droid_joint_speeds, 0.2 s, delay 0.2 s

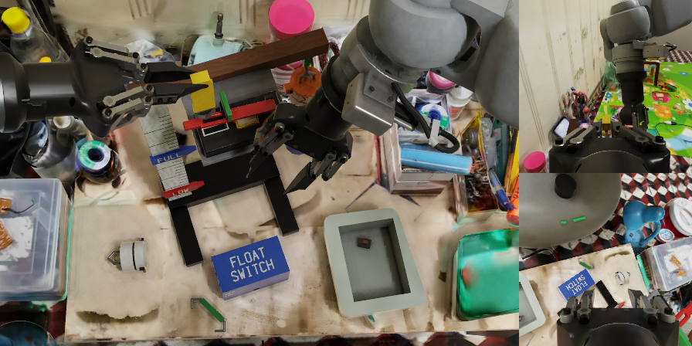R joints 46 44 -78 100 22 26 -65, 406 -55 381, -18 44 -88, 32 87 37, 48. L joints -14 -23 38 -113 -72 29 35, 458 18 530, 24 -88 -40, -97 -26 -1, 12. Camera 121 -30 1148, 36 -2 -93, -4 -100 0

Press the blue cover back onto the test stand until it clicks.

[-0.29, -0.15, -0.12, -0.03, 0.06, -0.08, 0.24, 0.42, 0.11, -0.01, 0.06, 0.01, 0.09, -0.14, -0.03, 1.00]
